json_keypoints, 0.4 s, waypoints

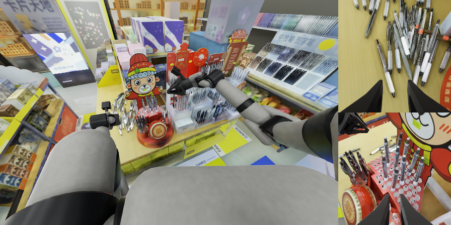R 579 46 332, 12 84 -53, 99 -15 -1, 11. L 513 390 158, 67 17 -72, 26 -97 2, 25. Base. Camera 64 63 676, 71 -3 -71, -2 -100 2
{"right": {"points": [564.6, -54.7, 394.8, 563.9, 48.6, 331.8, 594.3, 44.1, 331.6]}, "left": {"points": [432.6, 370.0, 244.7, 519.1, 368.5, 158.6, 507.4, 412.0, 157.9]}, "base": [0.0, 0.0, 0.000]}

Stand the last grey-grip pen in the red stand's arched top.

{"right": {"points": [564.6, -54.9, 394.6, 563.8, 48.4, 331.7, 594.6, 43.8, 331.4]}, "left": {"points": [405.2, 409.1, 169.2, 449.4, 401.3, 55.5, 431.2, 444.4, 55.1]}}
